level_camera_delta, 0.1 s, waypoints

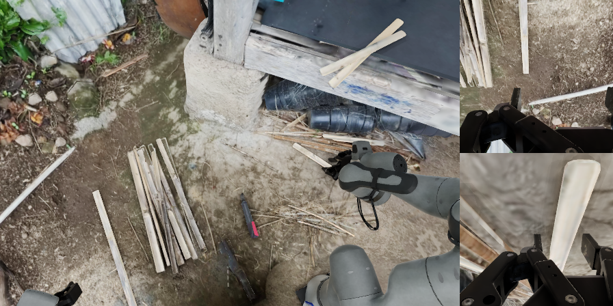R 400 1243 499, -39 86 34, -61 3 -79, 47. L -428 875 10, -20 89 42, -89 1 -46, 88. Camera 1271, 0 91 41, 100 0 0

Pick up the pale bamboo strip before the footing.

R501500500500500500496 L500500500500500500497
